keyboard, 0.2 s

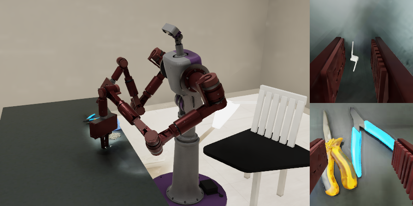R -355 711 1949, -54 82 -21, -37 0 93, 51. L -266 808 1552, -1 100 0, 58 0 81, 19. Base. Camera 820, 0 34 94, 100 0 0

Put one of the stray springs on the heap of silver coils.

R> x1 L> x19
